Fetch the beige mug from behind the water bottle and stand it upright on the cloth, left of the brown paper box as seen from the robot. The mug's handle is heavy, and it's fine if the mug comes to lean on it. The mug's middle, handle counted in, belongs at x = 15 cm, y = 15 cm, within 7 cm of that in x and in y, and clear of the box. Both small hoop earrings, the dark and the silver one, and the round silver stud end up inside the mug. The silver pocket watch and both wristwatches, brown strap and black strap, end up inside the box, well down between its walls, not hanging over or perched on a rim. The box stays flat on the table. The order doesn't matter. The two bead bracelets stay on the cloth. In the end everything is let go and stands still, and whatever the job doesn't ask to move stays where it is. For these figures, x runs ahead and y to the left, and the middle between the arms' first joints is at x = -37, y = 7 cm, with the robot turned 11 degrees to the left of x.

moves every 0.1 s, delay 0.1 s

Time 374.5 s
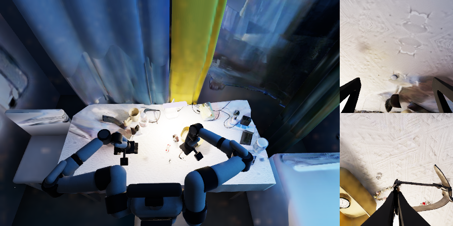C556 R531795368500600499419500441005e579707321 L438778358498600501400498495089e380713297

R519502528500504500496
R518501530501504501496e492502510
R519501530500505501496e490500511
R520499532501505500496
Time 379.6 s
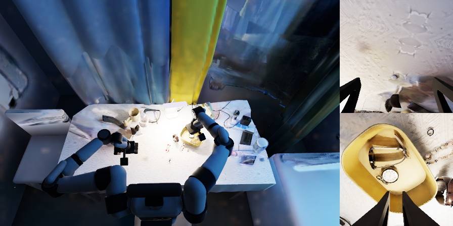C556 R539793398500600500409500458015e560704336 L438778358498600501400498495089e380713297

R462498499500500500523
R476499499500500500513
R483501499
R483503498
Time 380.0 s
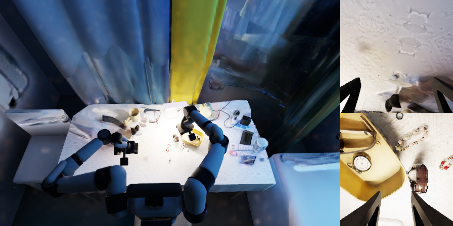C556 R525792398499600500410499457037e555704338 L438778358498600501400498495089e380713297

R482503498
R484501499e489495504
R491502500e490496503
R492503500
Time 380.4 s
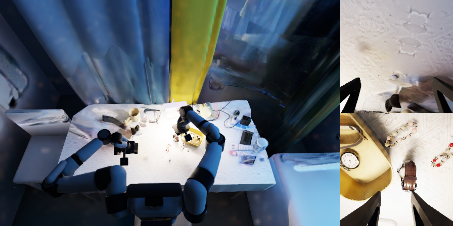C556 R519793397500600500410500457037e551704340 L438778358498600501400498495089e380713297

R490503499
R491504498
R495504498
R497504498
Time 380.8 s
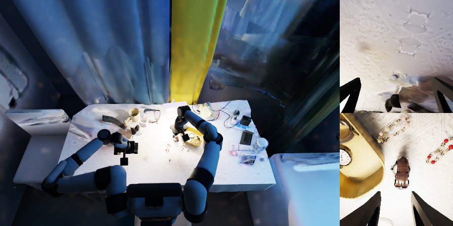C556 R515794398500600500410500457037e549703340 L438778358498600501400498495089e380713297

R497504498
R496504498499502499500
R496504498
R498504498
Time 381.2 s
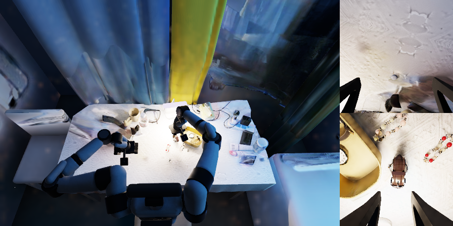C556 R513794398500600500409500458037e548704341 L438778358498600501400498495089e380713297

R500503498
R502503498
R502502498
R502502498
R502502498
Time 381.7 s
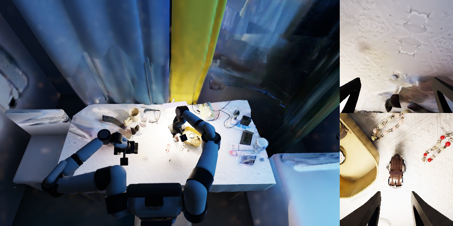C556 R513795398500600500409500458037e547704341 L438778358498600501400498495089e380713297

R502502498
R501501499
hold
hold
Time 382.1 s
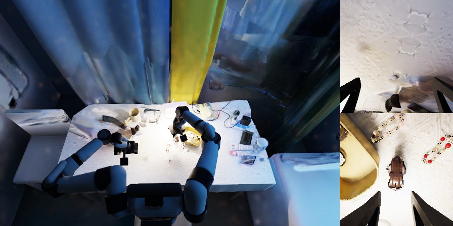C556 R513795397501600499409500459037e547704341 L438778358498600501400498495089e380713297

hold
R500507500
R500514500
R499519501
R498519501500501501500
R497514501
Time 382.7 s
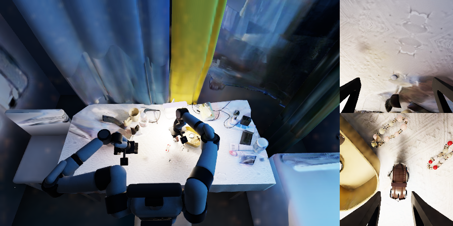C556 R514801397502600499409501459037e547707342 L438778358498600501400498495089e380713297

R497509502
R497504503
R497502502
R498500502501499500463
